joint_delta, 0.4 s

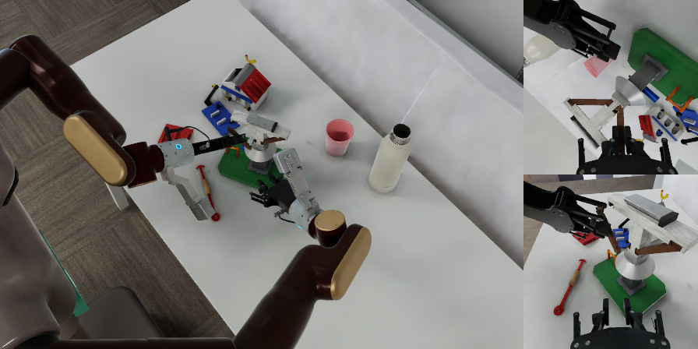R joints 72 30 -89 -51 57 -4 60, 531 -42 100, 5 87 -48, 100 -7 -2, 22. L joints -73 32 97 -111 66 57 -67, 518 58 161, 89 -2 -46, -36 60 -71, 9. Camera 154 -519 1218, 30 39 -87, 80 -60 0

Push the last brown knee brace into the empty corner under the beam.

R500500500500500500500501 L500503495515491483519491
